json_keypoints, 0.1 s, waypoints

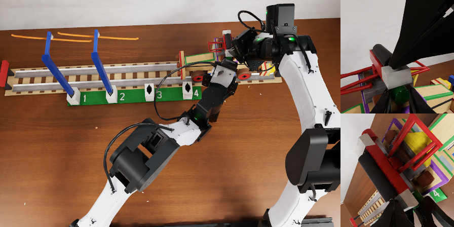R 504 -179 198, 52 41 -75, -58 -48 -66, 0. L 490 -170 161, 91 -40 5, -40 -91 1, 18. Camera 29 22 899, 37 -1 -93, -4 -100 0
{"right": {"points": [441.9, -228.0, 287.9, 509.6, -174.2, 204.1, 498.0, -183.9, 191.0]}, "left": {"points": [380.2, -121.6, 154.6, 482.1, -187.5, 161.2, 497.6, -152.5, 160.8]}}

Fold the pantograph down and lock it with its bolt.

{"right": {"points": [444.3, -226.8, 263.0, 505.2, -178.9, 170.9, 492.4, -189.1, 159.3]}, "left": {"points": [379.3, -122.4, 154.8, 482.4, -185.5, 161.3, 495.4, -156.3, 161.0]}}
